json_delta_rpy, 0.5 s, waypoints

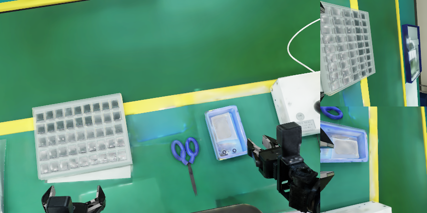R 297 -256 130, 66 12 -74, 6 -99 -11, 38. L 265 227 164, 82 -12 -56, -16 -99 -2, 107. Camera 149 36 1118, 28 -5 -96, -17 -99 0

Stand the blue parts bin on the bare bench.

{"done": true}
